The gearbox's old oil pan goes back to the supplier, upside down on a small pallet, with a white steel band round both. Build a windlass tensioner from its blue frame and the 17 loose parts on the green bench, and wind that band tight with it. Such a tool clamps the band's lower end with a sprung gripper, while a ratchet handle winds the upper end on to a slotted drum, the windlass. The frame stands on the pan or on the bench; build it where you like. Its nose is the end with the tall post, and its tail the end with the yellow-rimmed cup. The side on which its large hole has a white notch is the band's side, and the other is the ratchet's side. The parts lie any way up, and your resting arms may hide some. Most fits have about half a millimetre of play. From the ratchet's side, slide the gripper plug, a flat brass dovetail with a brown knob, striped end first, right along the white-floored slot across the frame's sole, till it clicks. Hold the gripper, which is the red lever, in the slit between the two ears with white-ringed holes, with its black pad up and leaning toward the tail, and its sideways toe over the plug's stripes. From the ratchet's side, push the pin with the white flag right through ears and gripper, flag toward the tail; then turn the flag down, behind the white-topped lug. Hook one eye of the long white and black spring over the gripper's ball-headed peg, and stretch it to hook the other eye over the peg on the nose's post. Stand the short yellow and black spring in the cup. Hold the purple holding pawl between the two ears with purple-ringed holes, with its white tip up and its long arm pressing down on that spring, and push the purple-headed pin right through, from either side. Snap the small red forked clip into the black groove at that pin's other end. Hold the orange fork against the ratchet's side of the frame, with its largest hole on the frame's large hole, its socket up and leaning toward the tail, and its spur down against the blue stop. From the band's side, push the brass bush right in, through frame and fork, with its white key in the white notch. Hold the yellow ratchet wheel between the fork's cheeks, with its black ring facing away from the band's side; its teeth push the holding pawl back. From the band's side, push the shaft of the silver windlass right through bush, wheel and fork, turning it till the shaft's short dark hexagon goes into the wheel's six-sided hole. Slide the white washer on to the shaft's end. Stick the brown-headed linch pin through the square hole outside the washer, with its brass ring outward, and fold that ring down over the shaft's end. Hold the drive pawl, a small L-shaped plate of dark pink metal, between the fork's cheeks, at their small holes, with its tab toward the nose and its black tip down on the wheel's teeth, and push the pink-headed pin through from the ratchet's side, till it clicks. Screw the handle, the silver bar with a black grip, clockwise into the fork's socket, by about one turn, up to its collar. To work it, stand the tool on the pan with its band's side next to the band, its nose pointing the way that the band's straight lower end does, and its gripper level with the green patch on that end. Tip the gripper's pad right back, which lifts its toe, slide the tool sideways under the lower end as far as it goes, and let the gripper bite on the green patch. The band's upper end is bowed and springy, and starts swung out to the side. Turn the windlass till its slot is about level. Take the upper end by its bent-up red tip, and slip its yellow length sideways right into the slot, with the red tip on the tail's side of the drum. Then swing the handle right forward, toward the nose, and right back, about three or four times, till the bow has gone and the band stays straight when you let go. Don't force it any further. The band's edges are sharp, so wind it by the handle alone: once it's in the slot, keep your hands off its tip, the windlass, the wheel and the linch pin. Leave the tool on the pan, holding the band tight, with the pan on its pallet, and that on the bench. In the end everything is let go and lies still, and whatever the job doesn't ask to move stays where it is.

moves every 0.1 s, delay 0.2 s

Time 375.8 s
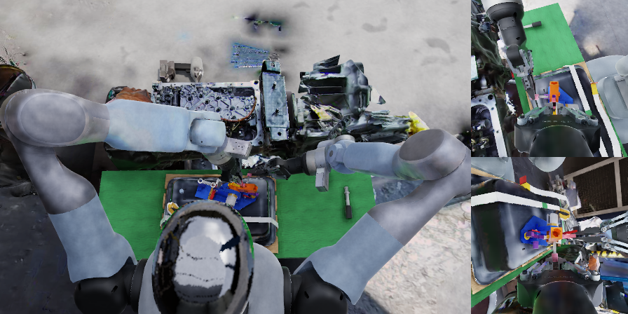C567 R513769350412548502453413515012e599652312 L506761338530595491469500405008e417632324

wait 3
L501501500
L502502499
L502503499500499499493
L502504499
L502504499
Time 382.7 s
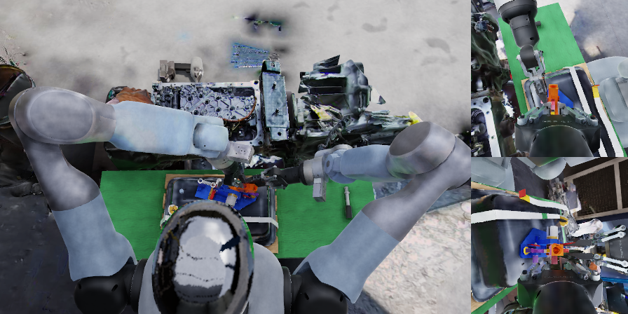C567 R510769342412548501453413515020e593648314 L509764337531595491470501405015e419634326

R501501502
R501501502
R501500502
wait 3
R505498501 L498493501
R509496500 L495486502
R512495501 L494479504502501497500
R512495501 L494476505503502495500
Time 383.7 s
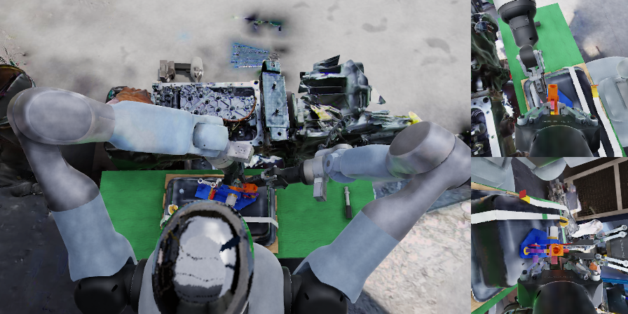C567 R512768342412548500452413515020e593647313 L508762338531595491470500405015e417633324

R516498500500501498500 L496477505505504491500
R520500499500500496500 L497480507508506487500
R522502498500499495500 L495482506509506486506
R523504499500500494500 L494483506509506487506
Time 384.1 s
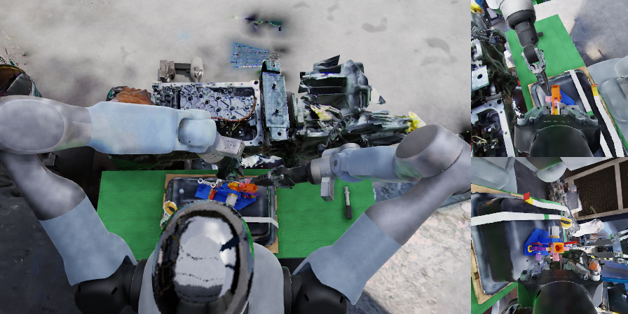C567 R518767341414550500450415515020e594645310 L507753341542591496465513407015e406631318

R525508498500500492512 L493482507509506487500
R527511496500499491512 L492481508510506487500
R527512496501499491509 L490480508511505488500
R528513496501499490500e489491502 L489480508511505489500
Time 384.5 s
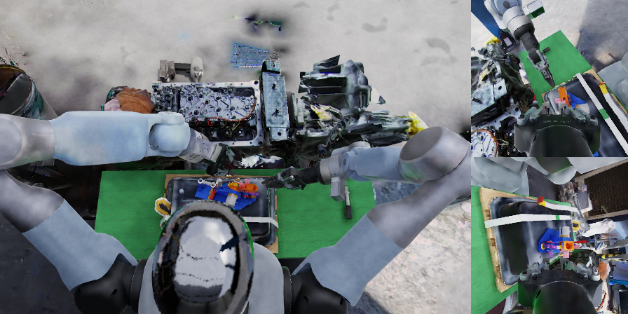C567 R527770340419559499442420514029e593642308 L504745344559581504460533414021e390635310

R527512496500499490500e487491504 L487478509512506490500
R527512496500498490500 L485477510512506490500
R528512496500499490500 L491486505523519496500
R528511497500499490500 L496496502533531503500
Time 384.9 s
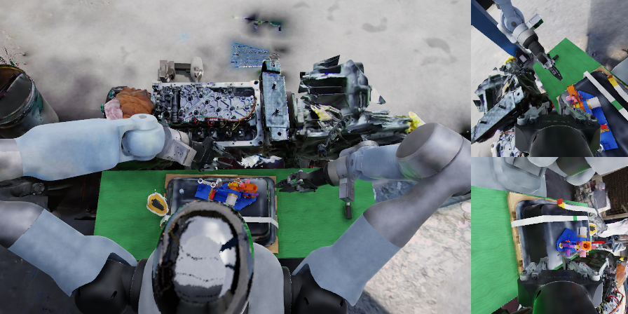C567 R538776338428569497431429513031e590638309 L499736348570570512459553426021e378640301

R528511497500499490500 L500500498536536506500
R528511497501499490500 L500500500536535505500e495508502
R528511497501498490500 L501499500536535505500e492513503
R527511496500498490500 L502499500536535505500
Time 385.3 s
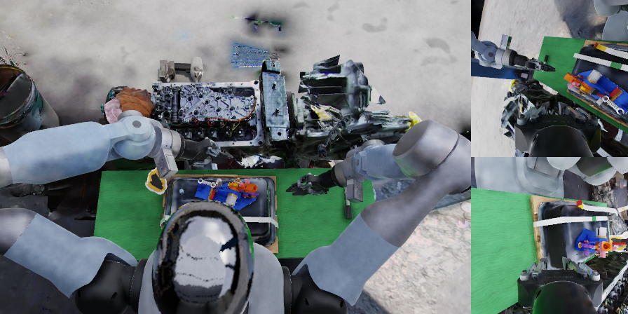C567 R549780337439579497421439511031e587636309 L498735348571569512431572490021e374643298

R528510496500499490500 L502498500536536505500
R529510497501499490500 L501499499536536505500
R528510497501499490500 L501499500536535504500
R527510496500499490500 L502499499535535504500
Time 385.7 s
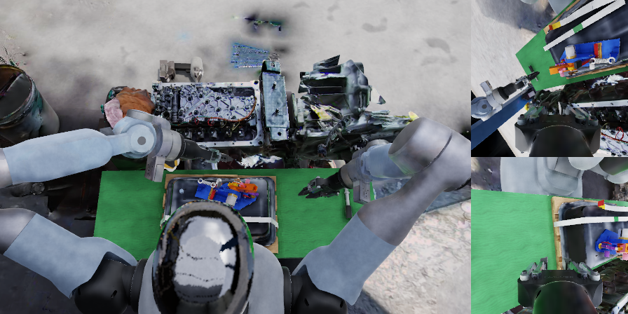C567 R561785336451587496413451509031e584635309 L498735348571570513440550562021e371648299

R527509495500499490500 L502500498535535505500
R527509495500499490500 L501499499536535505500
R527509494500499491500 L501499499536536505500
R527510495500499491500e500501501 L501499498536536505500
